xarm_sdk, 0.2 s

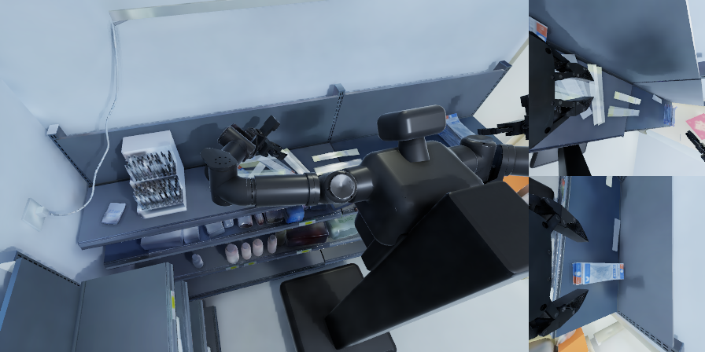R 282 -679 178, 69 4 -72, 5 -100 -1, 103. L 421 237 108, 19 -69 -70, -97 -26 -1, 39. Camera -367 512 1027, 59 -14 -80, -23 -97 0
right.set_servo_cartesian([282.5, -679.2, 177.8, -179.4, -43.9, 2.7])
right.set_gripper_position(850)
left.set_servo_cartesian([421.1, 236.7, 108.5, -179.4, -45.3, -75.5])
left.set_gripper_position(320)

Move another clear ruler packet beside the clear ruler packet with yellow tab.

right.set_servo_cartesian([282.4, -679.1, 177.7, -179.4, -43.9, 2.7])
right.set_gripper_position(849)
left.set_servo_cartesian([427.1, 227.3, 109.9, -179.3, -45.3, -75.6])
left.set_gripper_position(159)
